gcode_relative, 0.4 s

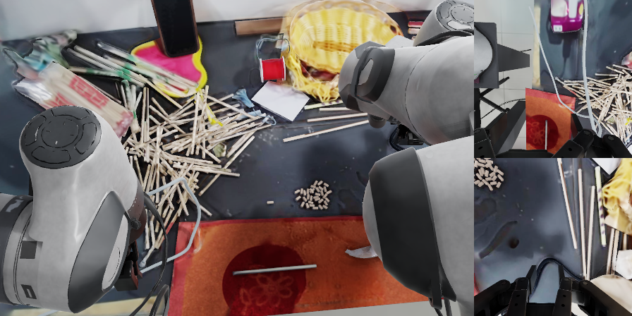R 496 -319 63, 3 -2 -100, 100 -6 3, 36. L 261 157 238, 0 -1 -100, 100 2 0, 88. Camera 30 29 1027, 41 -3 -91, -8 -100 0

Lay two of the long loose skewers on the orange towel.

T1 G91 G1 X30.7 Y-0.8 Z-2.9 A-0.2 B0.0 C1.3 S36.1
T2 G91 G1 X1.0 Y37.2 Z15.2
